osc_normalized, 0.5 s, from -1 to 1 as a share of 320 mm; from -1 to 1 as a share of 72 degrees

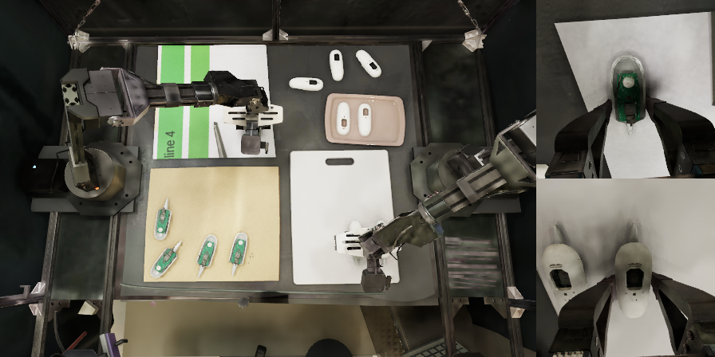R -168 -213 26, 0 3 -100, -3 100 3, 37. L 150 56 19, -1 1 -100, 0 100 1, 36. Camera -218 16 986, 22 0 -98, 0 -100 0

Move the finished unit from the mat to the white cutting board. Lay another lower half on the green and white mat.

[0.001, -0.001, -0.001, 0.000, 0.000, 0.000, 0.04, 0.000, 0.000, 0.000, 0.000, 0.000, 0.000, 0.04]
